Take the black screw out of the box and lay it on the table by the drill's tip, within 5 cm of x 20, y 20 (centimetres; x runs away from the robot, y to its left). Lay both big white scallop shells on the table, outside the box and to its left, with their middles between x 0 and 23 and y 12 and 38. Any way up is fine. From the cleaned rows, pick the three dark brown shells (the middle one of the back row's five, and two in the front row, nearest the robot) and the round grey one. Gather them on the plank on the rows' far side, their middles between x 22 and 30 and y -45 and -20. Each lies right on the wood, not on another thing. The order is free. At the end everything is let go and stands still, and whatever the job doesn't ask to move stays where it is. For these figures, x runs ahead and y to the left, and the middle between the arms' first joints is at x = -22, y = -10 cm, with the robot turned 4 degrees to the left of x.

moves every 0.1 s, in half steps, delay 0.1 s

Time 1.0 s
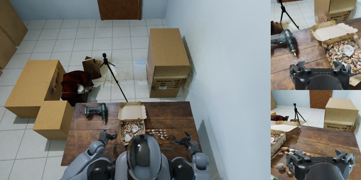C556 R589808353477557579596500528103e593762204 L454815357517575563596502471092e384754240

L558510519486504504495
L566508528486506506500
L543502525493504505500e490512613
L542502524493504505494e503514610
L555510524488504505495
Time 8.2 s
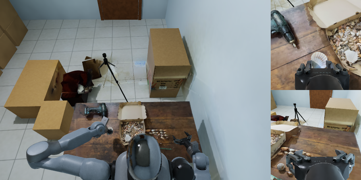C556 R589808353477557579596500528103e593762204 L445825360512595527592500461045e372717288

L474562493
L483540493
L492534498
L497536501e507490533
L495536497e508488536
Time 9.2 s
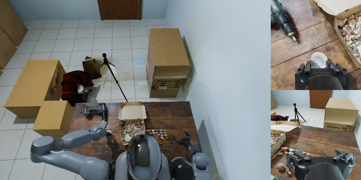C556 R589808353477557579596500528103e593762204 L442841359512596527592500461045e374716295

L496514500e508488523
L497514501e509486525
L495510504
L497506501
L498504499
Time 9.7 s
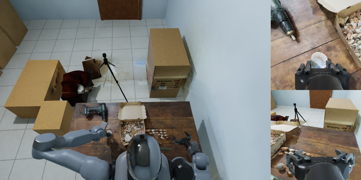C556 R589808353477557579596500528103e593762204 L442844359512596527592500461045e375715299

hold
hold
hold
L497500501500500500518
L497498501500500500518
L497474501500504500515
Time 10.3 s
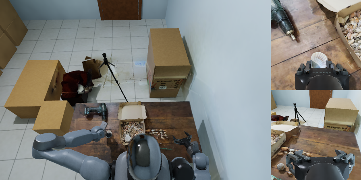C556 R589808353477557579596500528103e593762204 L442845359512596527592500461057e375714297

L499450502500508500505
L515420501502512501500e490480454
L526404498503516499500e491480452
L550426495501518498500
L565456492501516498500
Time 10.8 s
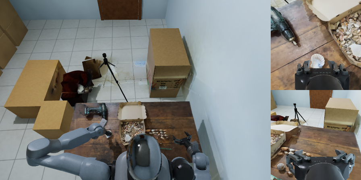C556 R589808353477557579596500528103e593762204 L444829359513596525588500453061e373711291

L565474489500516500500
L567486488501514498507
L573496486500512500507
L570500483500512500505e544456584
L569498484500512500500e550456585
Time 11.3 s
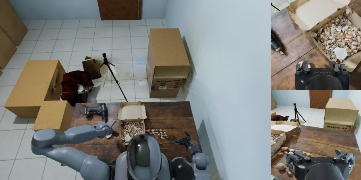C556 R589808353477557579596500528103e593762204 L462825356517596524582500443068e380705306

L568498482500512500500
L569498484500512500500
L570506483498512499506
L568508486500512500506
L559508486500512500505e551496561
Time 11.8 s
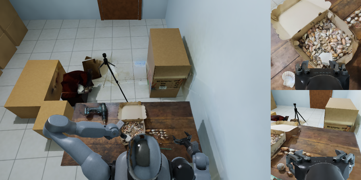C556 R589808353477557579596500528103e593762204 L479826353519596522576500435072e392700324

L538504493500508500500e537492537
L517518498
L509528500
L507530499
L504524500
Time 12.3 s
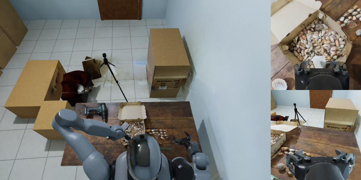C556 R589808353477557579596500528103e593762204 L485830352520596522574500432074e399702333

L504520500
L503516499
L503514499
L502512501
L502512501
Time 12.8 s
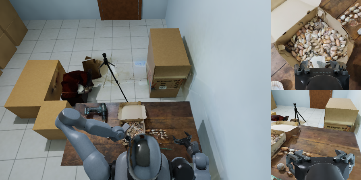C556 R589808353477557579596500528103e593762204 L486834351520596521574500432074e401705336

L502512501
L501508498
L500504500
hold
hold
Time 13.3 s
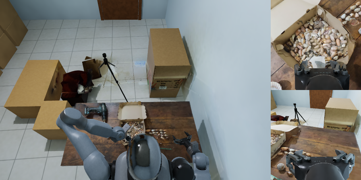C556 R589808353477557579596500528103e593762204 L486836351519596522574500432074e402706337

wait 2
L498502499500486500500
L494506499500472500500
L496508495499470497500
L497508492499470497500
L498520495500482500500
L503534495
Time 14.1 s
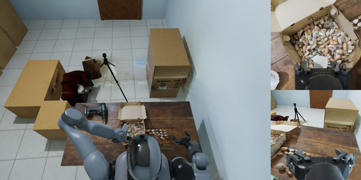C556 R589808353477557579596500528103e593762204 L485839351514596526588500452074e402712338

L500536500e498536504
L496530498e494534499
L498520499
L499516502
L501508503500500500460
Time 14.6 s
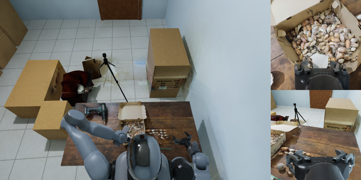C556 R589808353477557579596500528103e593762204 L485845351514596526588500452074e402718339

L500504500498500499460
L500500500498500499461
L499500502500500500478
L498500499500500500478
L498500499500500500478
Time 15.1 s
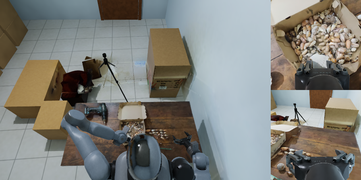C556 R589808353477557579596500528103e593762204 L485846351514596526587500451047e402717339

L498492499
L500482500
L503464499
L504450500
L504464500
L504486500e490500493
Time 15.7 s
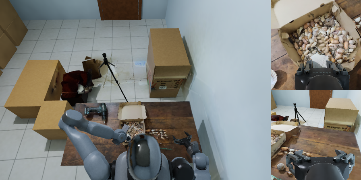C556 R589808353477557579596500528103e593762204 L485839352514596526588500452047e401714337

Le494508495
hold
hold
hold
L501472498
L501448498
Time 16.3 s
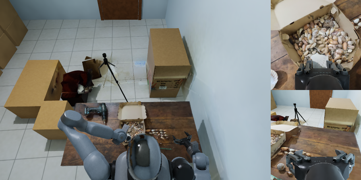C556 R589808353477557579596500528103e593762204 L484837351514596525588500452047e398713334

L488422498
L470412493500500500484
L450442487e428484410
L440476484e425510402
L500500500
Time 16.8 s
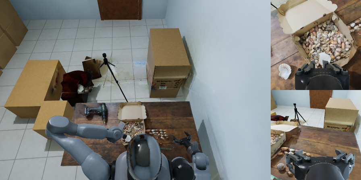C556 R589808353477557579596500528103e593762204 L476823350514596525587500451025e389706323

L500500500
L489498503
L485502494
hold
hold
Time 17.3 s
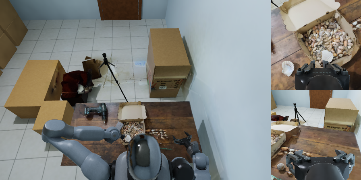C556 R589808353477557579596500528103e593762204 L474823349514596525588500452025e386707319

hold
L518502500500506500517
L536506501500510500517
L547518505502514501540
L546528506502516501534
L538528504500514500523
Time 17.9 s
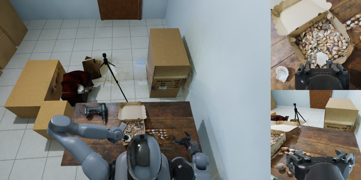C556 R589808353477557579596500528103e593762204 L482825349516596524583501445057e391708326

L520528504500506500507
L506528505
L501528503
L499524502e500522504
L500518500e499520502
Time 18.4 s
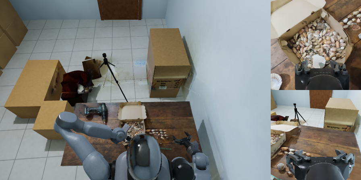C556 R589808353477557579596500528103e593762204 L486832349517596524580501441072e396712333

L501514503
L500514504
L500514504
L499514502
L499512502
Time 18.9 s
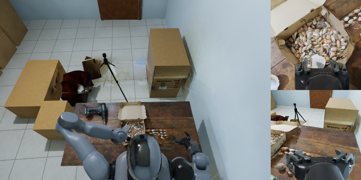C556 R589808353477557579596500528103e593762204 L487835350517596524581501441072e397715334

L499508502
L499504502
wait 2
L496520503
L496540503
L496546500
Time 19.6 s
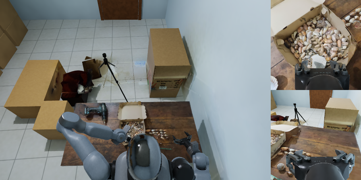C556 R589808353477557579596500528103e593762204 L486839350517596524581501441072e398718335

L497538501
L499528502e498524499
L498520499e497522496
L497510501500498500460
L498502504500498500460
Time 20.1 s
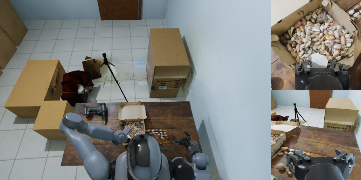C556 R589808353477557579596500528103e593762204 L486846350517596524581500441067e399723336

L498500504500500500463
L499500502500500500478
L499500502500500500478
L499500502500498500478
L499490502
L500482500
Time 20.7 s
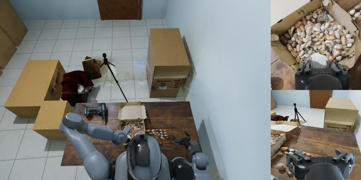C556 R589808353477557579596500528103e593762204 L486846350517596524581500441047e398722335

L503464499
L503450499
L504464500
L504486500
L502498496
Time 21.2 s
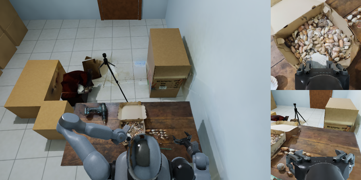C556 R589808353477557579596500528103e593762204 L486839351517596524581501442047e396718333

L502500496
L502500496
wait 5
L500474500
L500448500500498500490
L484422501503494499490
L467412494501492498490
L449442489501494498490e434478411
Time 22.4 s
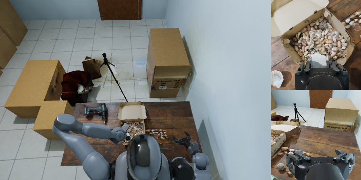C556 R589808353477557579596500528103e593762204 L482826349515596523583500445047e390713325

L439476488e435498405
L433496481500494500490
L434496483500494500490
L432500482501496498490
L434502483501494498490
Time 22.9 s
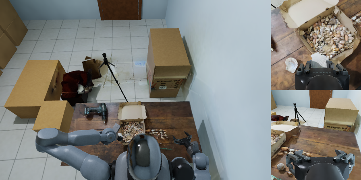C556 R589808353477557579596500528103e593762204 L465822346515595526585501447047e377713301

L435512482498494499490e472518395
L436520484498494499490e479524398
L437522487500492500490
L452542493
L469560495
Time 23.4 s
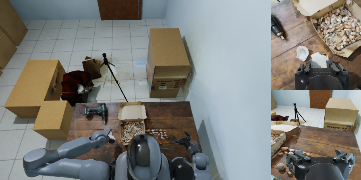C556 R589808353477557579596500528103e593762204 L451827342514595527587501451047e371718279

L472564492
L481540492
L490534497
L497536501
L494538499
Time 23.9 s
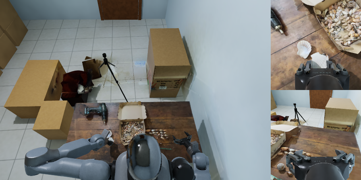C556 R589808353477557579596500528103e593762204 L448838341514595527587500451047e371718281

L495530497e507486542
L494524499e507486538
L495518502
L496516503
L496516500
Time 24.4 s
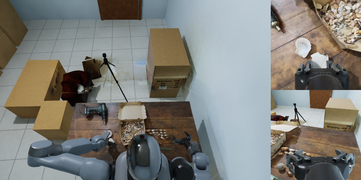C556 R589808353477557579596500528103e593762204 L448844341514595526587500451047e373716290

L496514500
L495514502
L497512501
L496508503e505494516
L496504503e504492514
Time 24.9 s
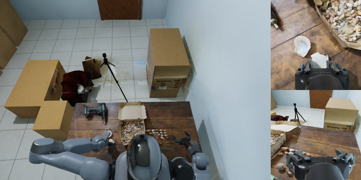C556 R589808353477557579596500528103e593762204 L448847341514596526587500451047e373716293

L496502503
hold
hold
L496500503
hold
hold
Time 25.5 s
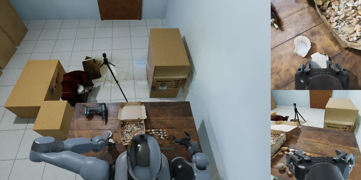C556 R589808353477557579596500528103e593762204 L448847341514596526587500451047e374715295

hold
hold
L500500500500500500518
L500498500500500500518
L500470500500496500515
L500442500500492500505
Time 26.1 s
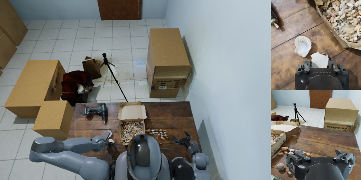C556 R589808353477557579596500528103e593762204 L447846341513596526588501452061e374715294

L516410504501486498500
L527394505501482498500
L553418515504484497490
L571452519504488497490
L570472512500490500492
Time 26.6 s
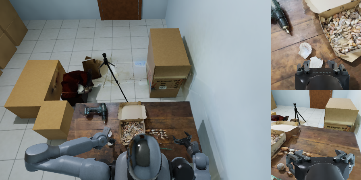C556 R589808353477557579596500528103e593762204 L452827343510596528594500466059e373713288

L570486512500490500488
L574496514500492500490
L575500512499492502493
L545500510e538514565
L545502510500494500489e535524554
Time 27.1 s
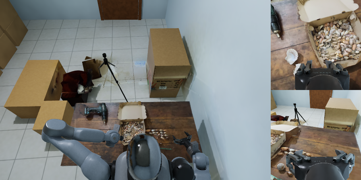C556 R589808353477557579596500528103e593762204 L471824347507596528597500475045e388707321

L557504512500490500490
L576500519501492498493
L545500513500494500500
L544502514500492500489
L559504513500490500490e556534552
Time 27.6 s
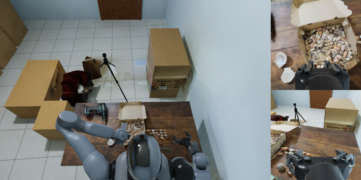C556 R589808353477557579596500528103e593762204 L483825350504596528599500484032e400712336

L566502517501492498493e561538552
L546502511500492500500
L529514509500496500495
L520526504500498500495
L514530503
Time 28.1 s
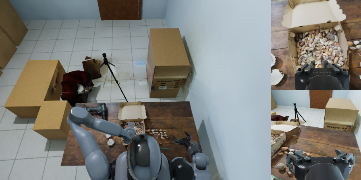C556 R589808353477557579596500528103e593762204 L494827353503596529599500489022e411717345

L512524502
L509518500500498500500
L509516500
L507514499
L506512501
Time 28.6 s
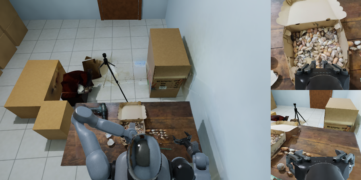C556 R589808353477557579596500528103e593762204 L496831353503596529600500490021e414721347

L507512499500498500500
L507512499
L505510498
L503504499
hold
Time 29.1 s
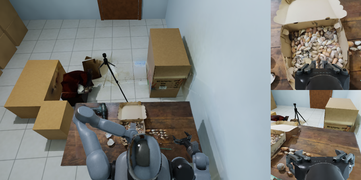C556 R589808353477557579596500528103e593762204 L498834354502596529600500491021e416723348

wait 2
L500520500500500500495
L500540500500500500495
L496546498
L498538499
L500528500
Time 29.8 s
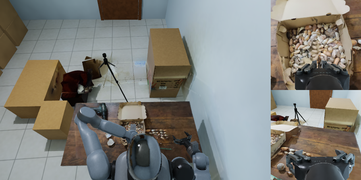C556 R589808353477557579596500528103e593762204 L498840354503595530600500491017e417726349

L501522498
L500512500500500500484
L500504500500500500484
L500500500500500500492
hold
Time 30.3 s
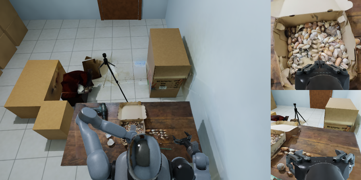C556 R589808353477557579596500528103e593762204 L498844354502596529600500491004e418728349

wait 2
L500490500
L500482500
L503464499
L501452498
L503466499
